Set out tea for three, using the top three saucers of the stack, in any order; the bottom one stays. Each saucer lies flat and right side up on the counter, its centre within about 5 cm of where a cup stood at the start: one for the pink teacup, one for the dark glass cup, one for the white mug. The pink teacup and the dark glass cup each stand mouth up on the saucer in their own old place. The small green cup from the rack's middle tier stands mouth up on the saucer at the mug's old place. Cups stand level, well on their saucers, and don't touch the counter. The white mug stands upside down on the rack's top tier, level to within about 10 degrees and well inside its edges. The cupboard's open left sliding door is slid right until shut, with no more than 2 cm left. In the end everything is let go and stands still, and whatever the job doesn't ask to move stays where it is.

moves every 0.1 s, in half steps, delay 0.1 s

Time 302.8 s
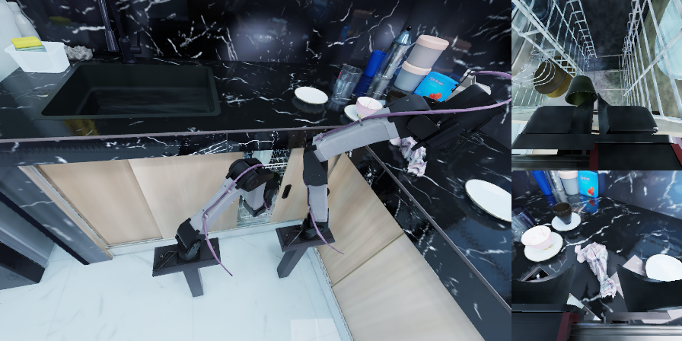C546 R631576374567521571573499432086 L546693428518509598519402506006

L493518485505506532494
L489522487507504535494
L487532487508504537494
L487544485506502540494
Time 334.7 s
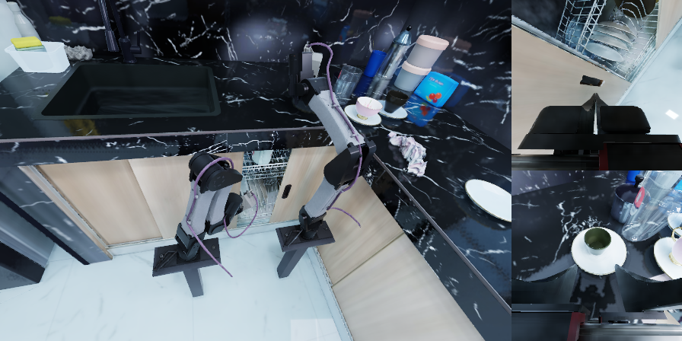C546 R559593449544527585590491457080 L491699391527546585561560449000

R487450467513508507500
R489458473513508507500
R492462479513508505500
R492468483511508505500
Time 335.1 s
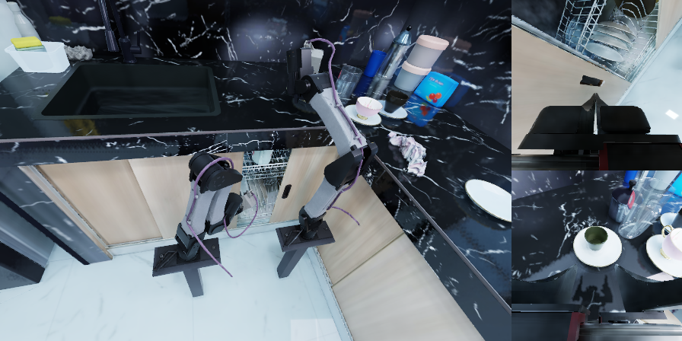C546 R557589444545526585589492456080 L491699391527546585561560449000

R494468482511508505500
R493468487511508505500
R493472487511506505500
R491474489509506505500
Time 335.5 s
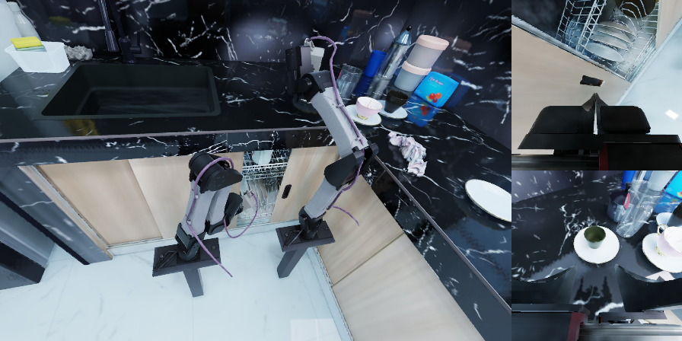C546 R556587441545526585589492455080 L491699391527546585561560449000

R493480495506506503500
R494478501509506505500
R494486505508506503500
R493492507506506501500
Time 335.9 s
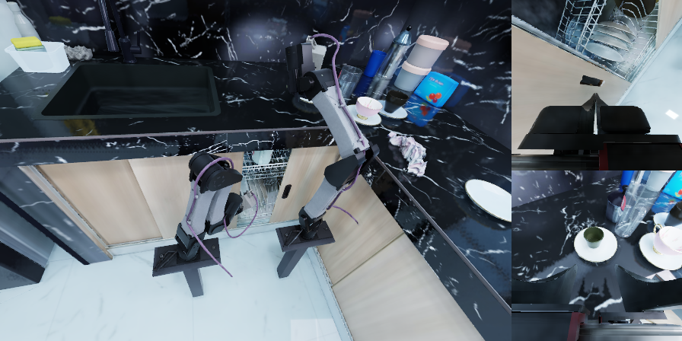C546 R556585439545525586589494455080 L491699391527546585561560449000

R493492507506506501500
R493494507504504502500
R493494509504504502500
R495496507
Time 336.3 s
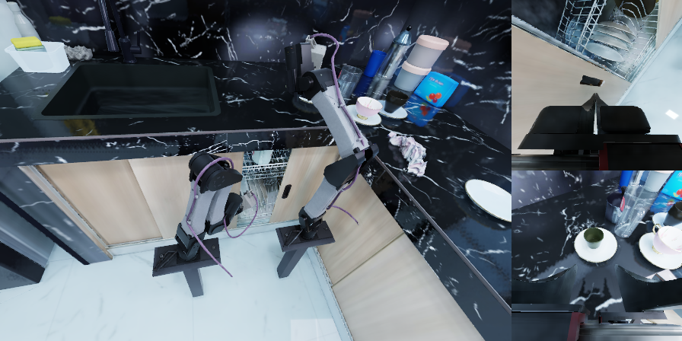C546 R555584439546524585588495453080 L491699391527546585561560449000

R496496504
R498496502
hold
hold
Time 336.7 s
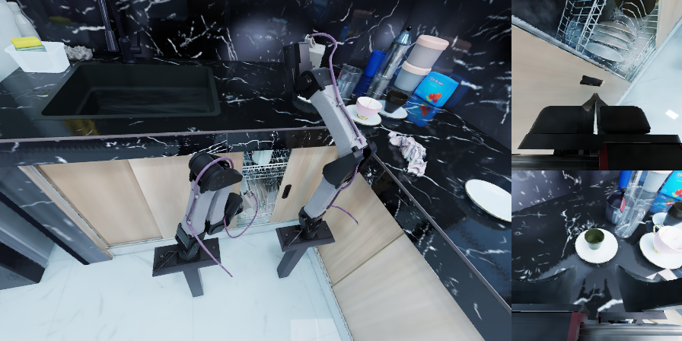C546 R555584440547523585588495452080 L491699391527546585561560449000

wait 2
L501500510
L500500522
L498502540
L497504551
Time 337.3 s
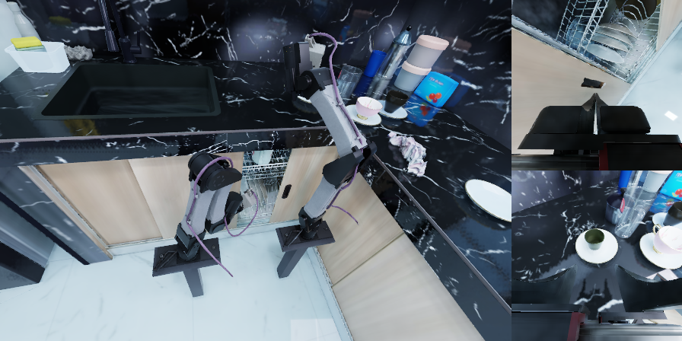C546 R555584440547523585588495452080 L492699393526545586563559450000

L496506547499504506500
L495512535497506508500
L498516520497508508500
L499516510497506508500
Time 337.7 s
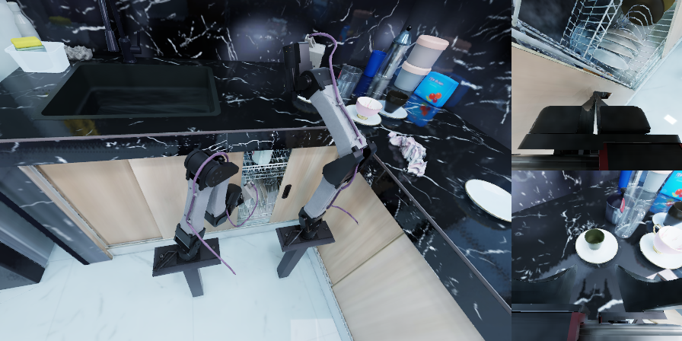C546 R555584440547523585588495452080 L492698401527543586564559450000

L509514509497502508500
L521510512499500506500
L542504518
L560500523
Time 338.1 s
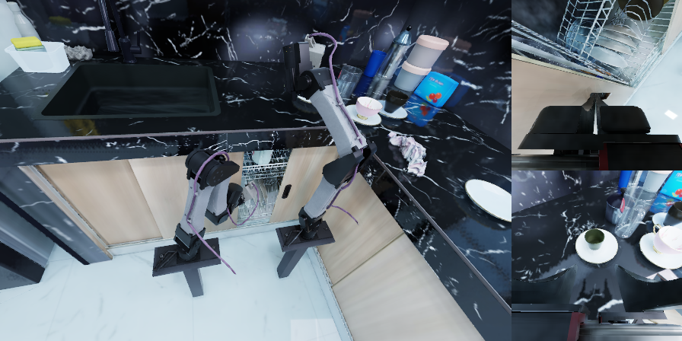C546 R555584440547523585588495452080 L493700401526547584561560448000

L583494528
L595490531505502493500
L601490533505502491500
L599490533505500489500
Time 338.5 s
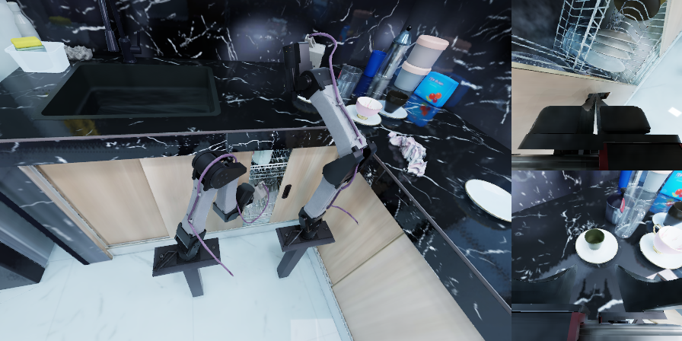C546 R555584440547523585588495452080 L503701404524549584558562447000

L597490531505498489500
L593492531505498491500
L593492531505496491500
L593492531505496493500
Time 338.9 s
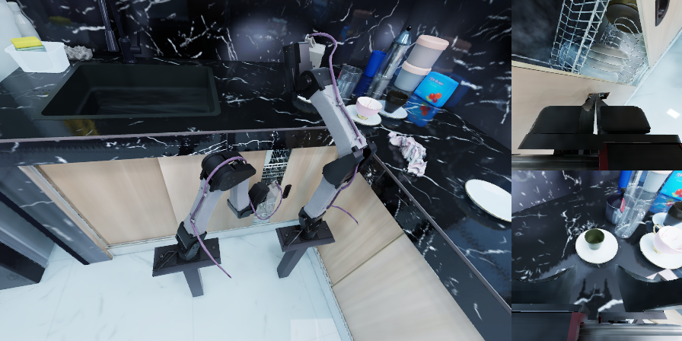C546 R555584440547523585588495452080 L515701406526548584558561447000

L593492531505496491500
L585492530505498491500
L563494524503496494500
L554494523503496494500
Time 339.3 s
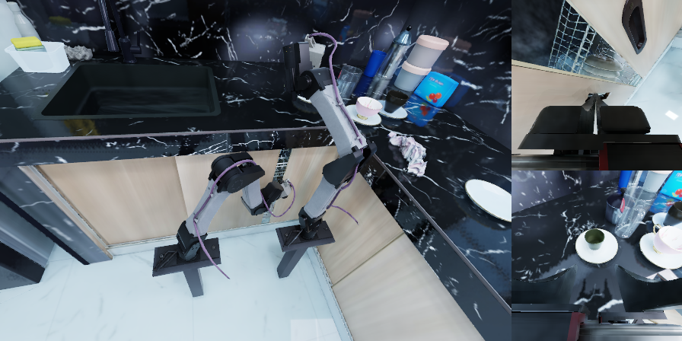C546 R555584440547523585588495452080 L531701410527548583558561446000

L548494522506496495500
L546494522505496493500
L542494520505496493500
L536494519504496496500
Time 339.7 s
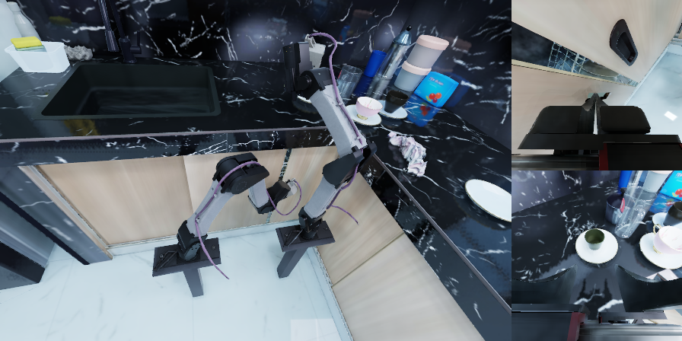C546 R555584440547523585588495452080 L537701411527548583558561446000

L526496516504496496500
L524496516506496495500
L526496516506496495500
L530496517506496495500
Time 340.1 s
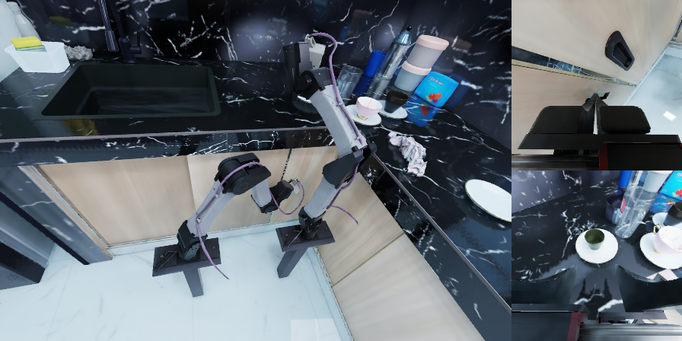C546 R555584440547523585588496452080 L540701412527548583559561446000

L530496517504496496500
L526496516504496496500
L519496514504496496500
L515496515506496495500
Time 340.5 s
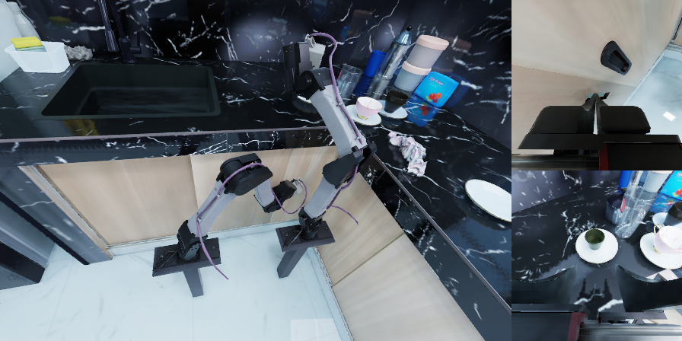C546 R555584440547523585588496452080 L542701412527548583559561446000

L515496513506498495500
L515496513506498495500
L515496513504498496500
L515496513504498496500
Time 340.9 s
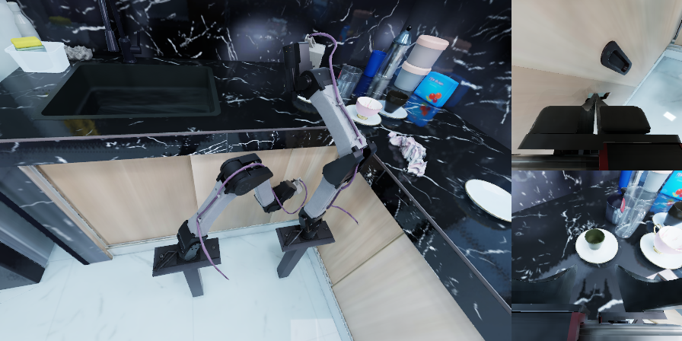C546 R555584440547523585588496452080 L542701412526548584559561447000

L515496513503500494500
L517496510503500494500
L517496510503500494500
L515496511501502494500
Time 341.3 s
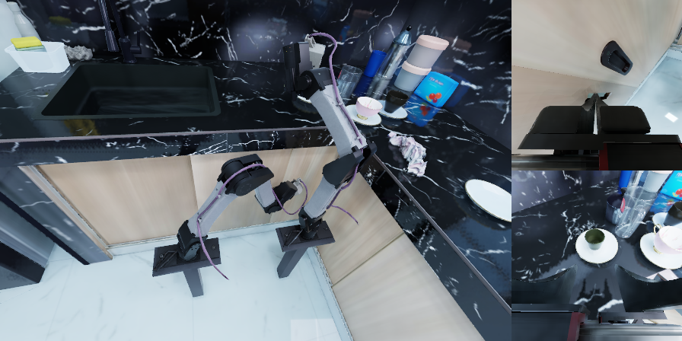C546 R555584440547523585588496452080 L542701412524547585559562448000

L515496511501502494500
L515494511501502494500
L515494511501502494500
L515494511501502494500
L515494511501502494500
L513494505501502494500
L508494501501502494500
L501496484501502494500
L493496467501502494500
L484496455
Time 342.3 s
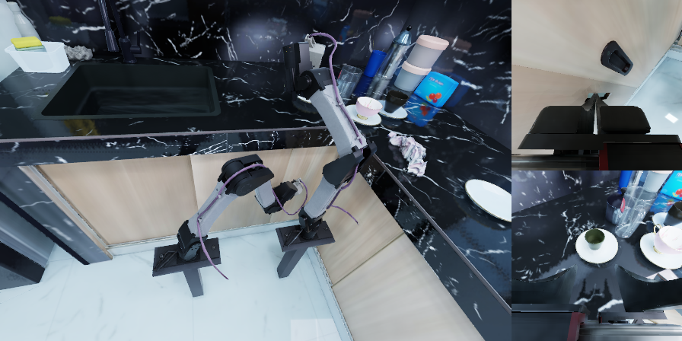C546 R555584440547523585588496452080 L542701412525546585560562449000

L479498446
L471498446
L468498459
L467498465
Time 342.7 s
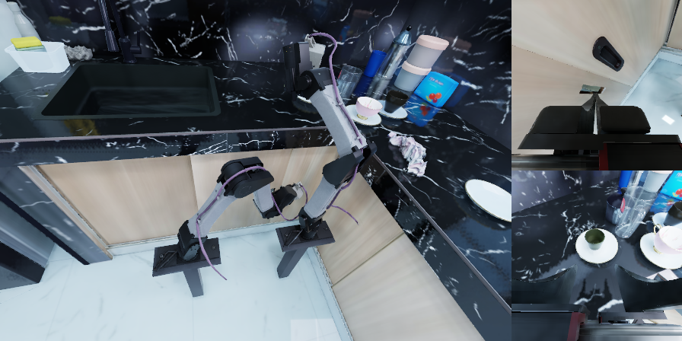C546 R555584440547523585588496452080 L543701406529545584560560447000

L469498473
L470498475
L468498475
L467498473
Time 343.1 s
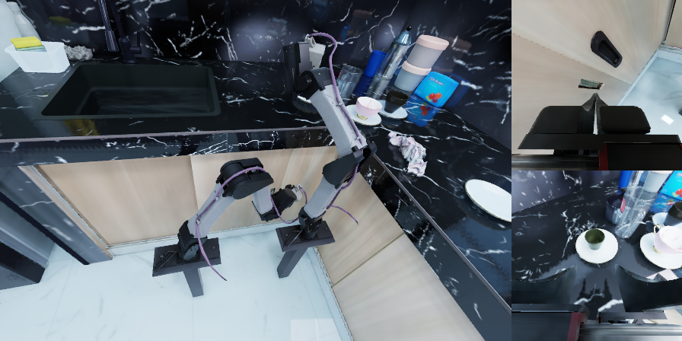C546 R555584440547523585588496452080 L541701403529545584561560448000

L467498471
L470498475
L472498481
L473498486
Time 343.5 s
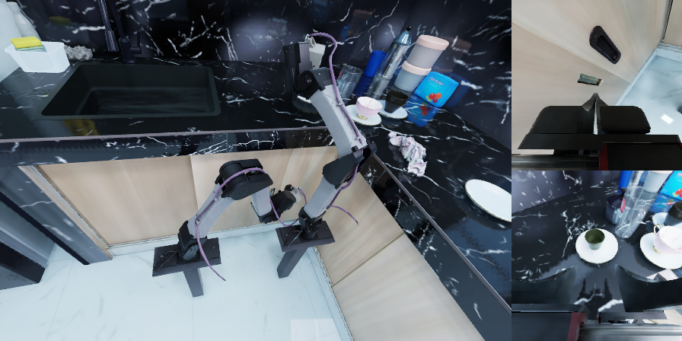C546 R555584440547523585588496452080 L540701401529545584561560448000

L473498488
L473498488
L475498488
L481498492
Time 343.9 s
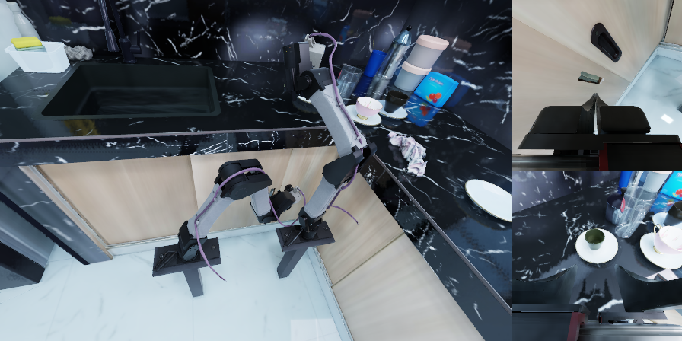C546 R555584440547523585588496452080 L539700400528545585561560448000

L489500493
L491502495
L496502496
hold
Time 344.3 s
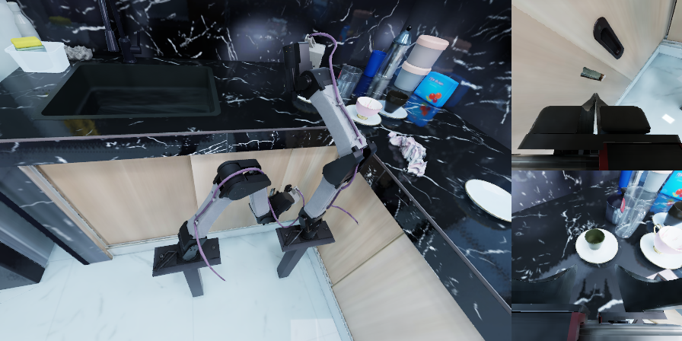C546 R555584440547523585588496452080 L537700400527545585561561449000

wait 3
L496500496500500502540
L493500493500500500540
L489498489500500500536
L489498487500500500511
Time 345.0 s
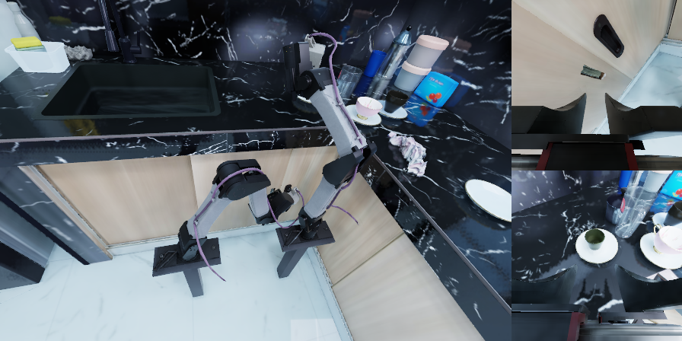C546 R555584440547523585588496452080 L536700399526545585560561449041

L489496489500500500506
L491496491
L491496491
L491496491
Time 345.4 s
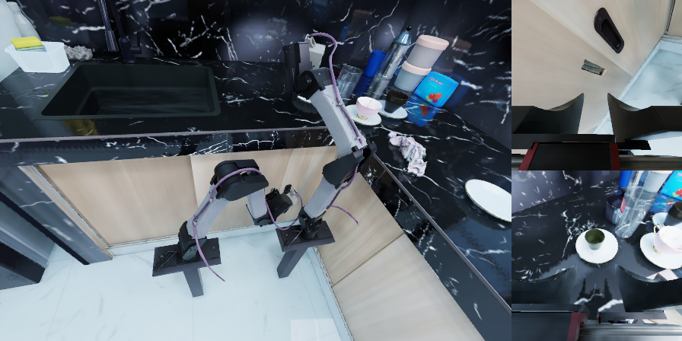C546 R555584440547523585588496452080 L534699397526546585560561448049

L493498495
hold
hold
hold
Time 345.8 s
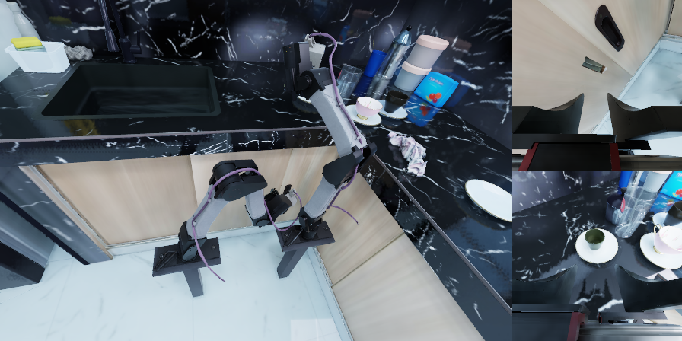C546 R555584440547523585588496452080 L533699395526546585560561448049

hold
R510498501500502500465
R520498502502504500465
R545494506502510500480
R571494505500516496500
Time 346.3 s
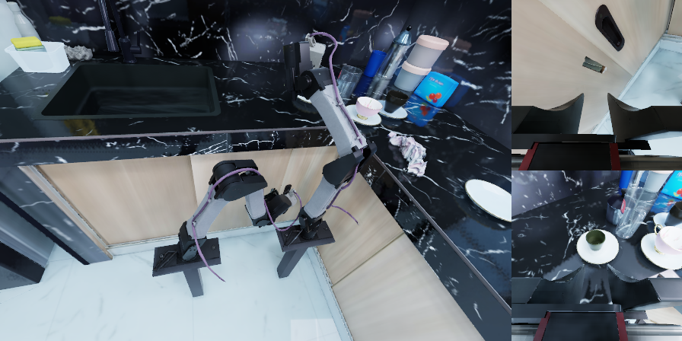C546 R555583441547522585588498452045 L533699395526546585560561448049

R587494506499518494500
R585494502499516494500
R574498497497514494500
R562502496495510494500
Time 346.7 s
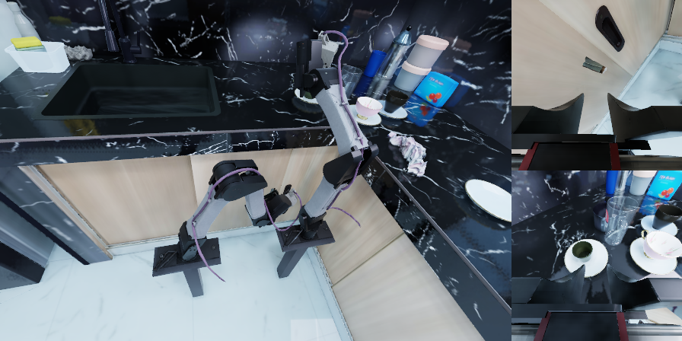C546 R567581443556520580582500443045 L533699396527546585560561448049

R550504497495508494500
R544506496495506494500
R538506494495506494500
R533506493495506494500
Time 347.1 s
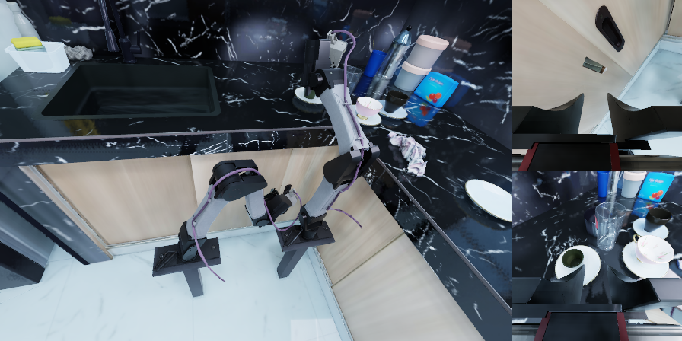C546 R574580445560519577579499439045 L534699396527546585560561449049

R529506491496504496500
R527506491496504496500
R528506493496504496500
R528506493496504496500
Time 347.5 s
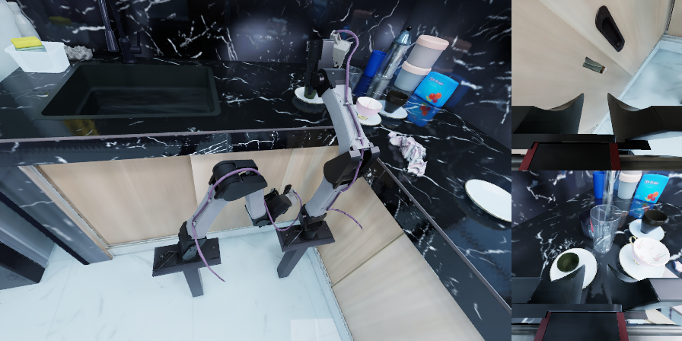C546 R577580445562518576577499437045 L534699396527546585560561449049

R525506492496504496500
R517508492
R513508493
R513508491
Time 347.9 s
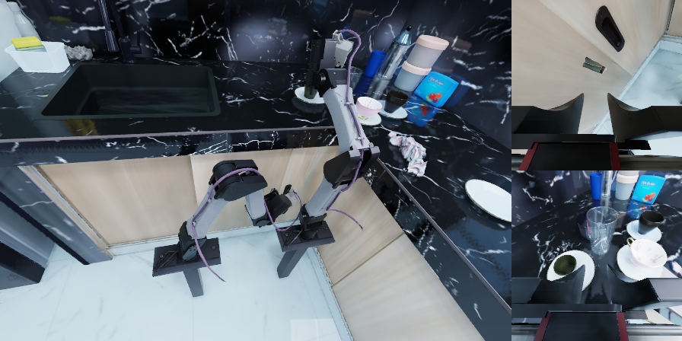C546 R579579445564518575576499435045 L534699396527546585560561449049

R511508491
R511508491
R509506493
R507502493
R504500496
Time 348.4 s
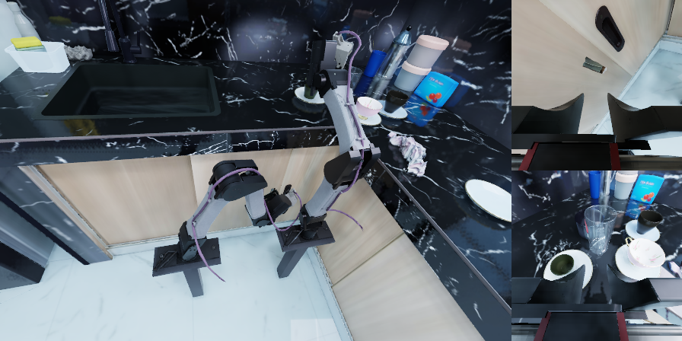C546 R580580444564519574576497435045 L534699396527546585560561449049

hold
hold
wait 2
R507504505
R513504511
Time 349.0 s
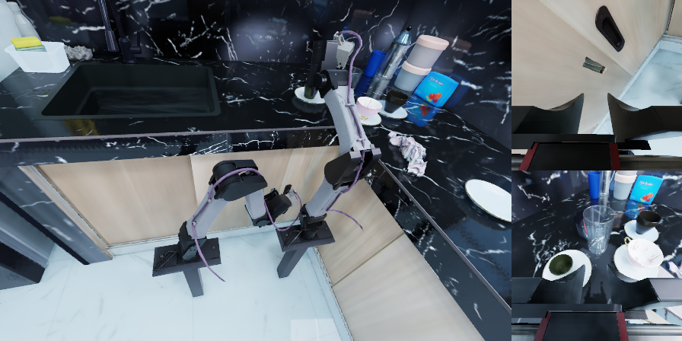C546 R581580444565519574576496435045 L534699396527546585560561449049

R524506522
R531506529
R523510526
R515514529496496498500
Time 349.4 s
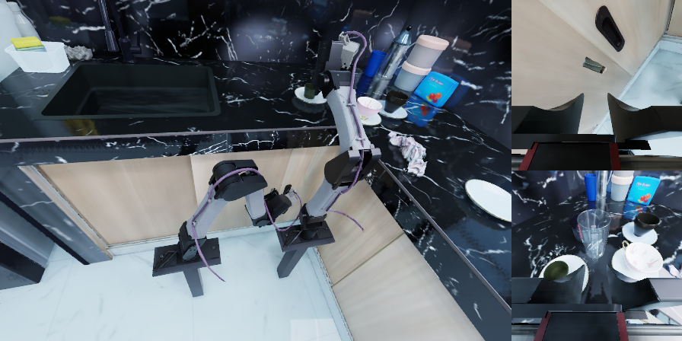C546 R586580446566518573574498433045 L534699396527546585560561449049

R511516533496494498500
R513516533
R507518530494496499500
R503520530494496501500
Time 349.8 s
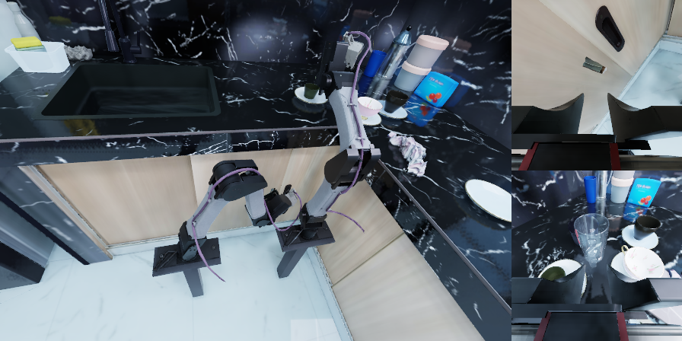C546 R589580448565517574575498434045 L534699396527546585560561449049

R503520532
R507518531
R507514530
R505514528
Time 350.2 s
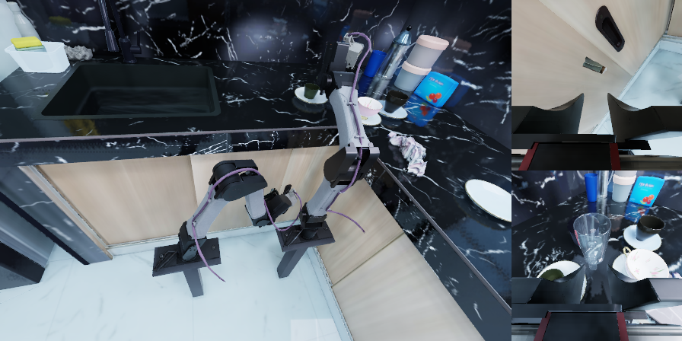C546 R590581450565518574576498435045 L534699396527546585560561449049

R505514528
R502512524
R500510520
R498510518
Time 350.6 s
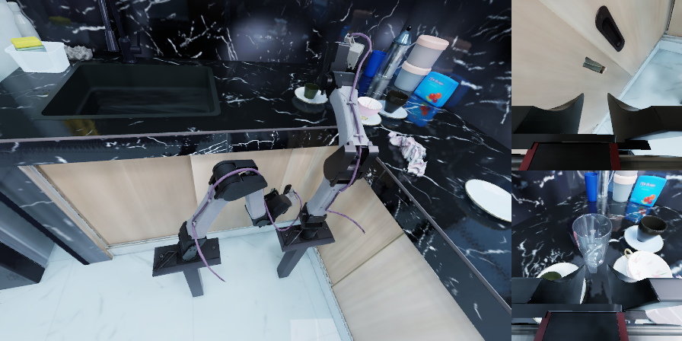C546 R592582452564518574576498435045 L534699396527546585560561449049

R498508518
R498508518498500498494
R497508516498500498494
R499506512498500500488
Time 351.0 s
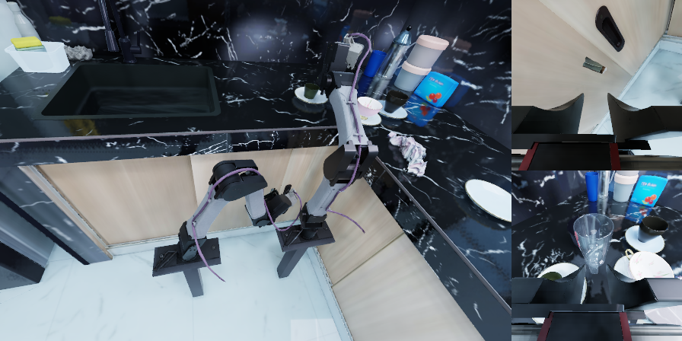C546 R591583453564518574576497435041 L534699396527546585560561449049

R499502506500500500488
R500496502500500500488
R500494498502500500488
R500494498502500500488
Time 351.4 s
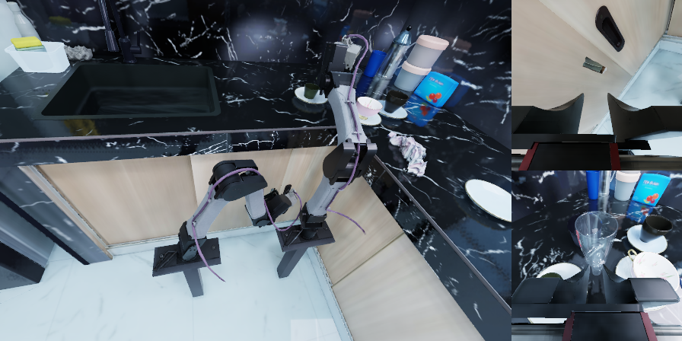C546 R591584454564519574576496435024 L534699396527546585560561449049

R500494498502500500488
R500494498502500500490
R500494498502500500491
R500494498502500500495
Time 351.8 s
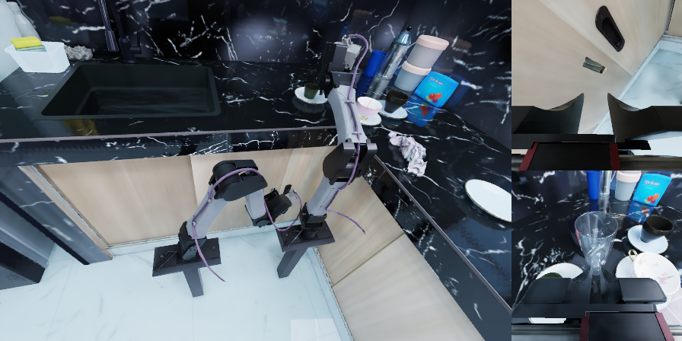C546 R591584454564519574576496435015 L534699396527546585560561449049

R500494498502500500495
R500496498500500500494
R500496498500500500504
R500494498
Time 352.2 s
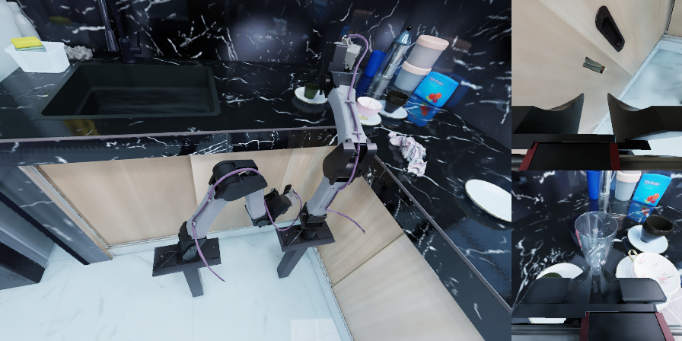C546 R591584454564519574576496435015 L534699396527546585560561449049

R500494498
R500494498
R500496498
R500496498
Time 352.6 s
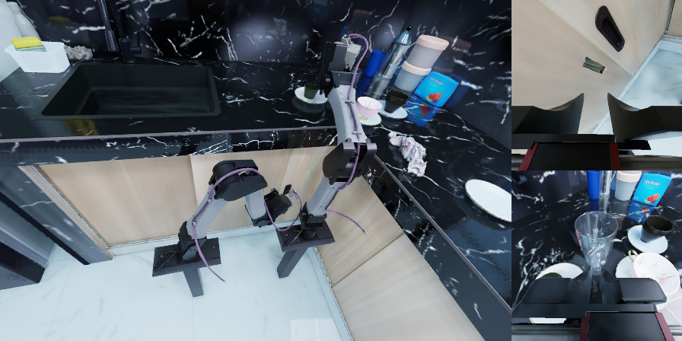C546 R591584454564520574576496436015 L534699396527546585560561449049

R500496498
R500496498
R500496498
R500496498
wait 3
R500498496
R499498494
R497498488
R494498482
R496498478
R493498472
R495498472
R495500470
R497502468
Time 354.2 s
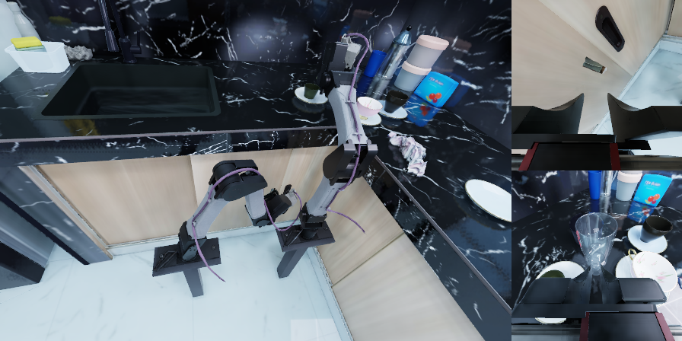C546 R590583453563520575577496436015 L534699396527546585560561449049

R497506470
R500508474
R502508476
R502510480500506500500
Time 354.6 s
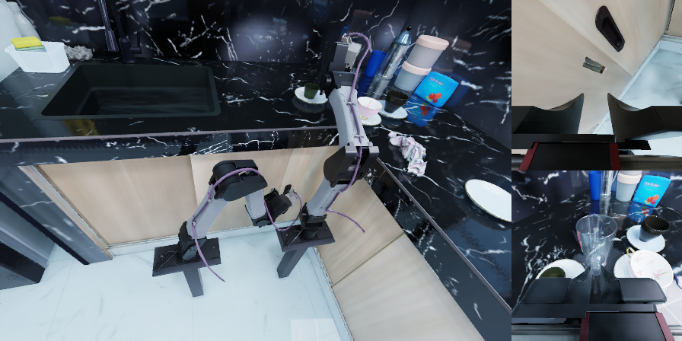C546 R589582451562519576578497437015 L534699396527546585560561449049

R502510482500506500500
R503510484500506500500
R504510484500506500500
R505510486500506500525
